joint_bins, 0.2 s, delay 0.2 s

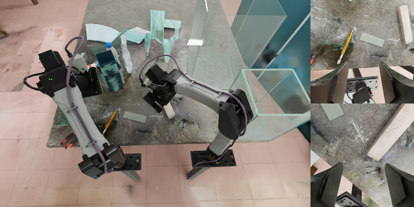R joints 44 95 78 -53 -2 -5, 244 11 137, 22 25 -94, 77 -64 1, 75. L joints 30 69 92 -81 27 17, 224 281 310, 63 -16 -76, 2 -98 22, 54. Camera -169 43 868, 50 0 -87, -4 -100 -2

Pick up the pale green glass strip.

137 144 137 133 127 122 218 128 128 128 128 128 128 159
